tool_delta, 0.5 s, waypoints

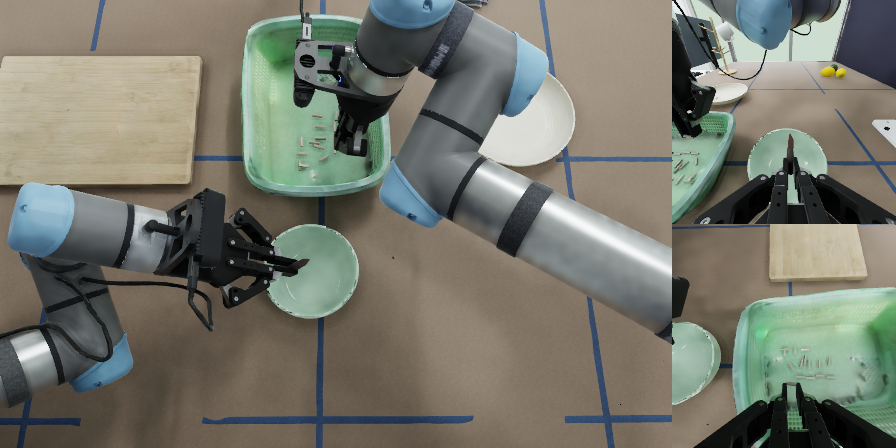R 17 722 401, -21 98 0, 0 0 100, 16. L -58 717 204, 82 57 -1, -1 0 -100, 11. Camera 796, 1 94 35, 100 -1 0

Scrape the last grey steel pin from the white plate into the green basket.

R465519437500500500515 L500500500500500500490
